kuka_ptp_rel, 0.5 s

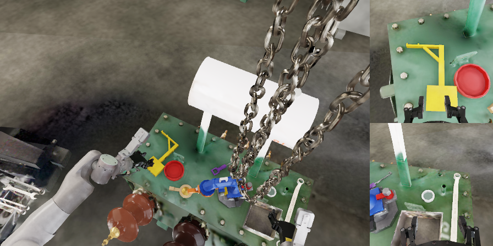R joints -5 20 -3 -124 32 60 -13, 470 -230 157, 81 12 -57, 15 -99 -1, 70. L joints -4 55 8 -106 -60 57 5, 479 332 94, 63 -17 -76, -25 -97 0, 36. Camera 149 0 1107, 47 22 -86, 43 -90 0

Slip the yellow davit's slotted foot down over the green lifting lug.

L: PTP_REL {A1 -23.02, A2 -3.46, A3 20.64, A4 13.01, A5 -6.94, A6 9.95, A7 5.35}
L: GRIP(36.3)
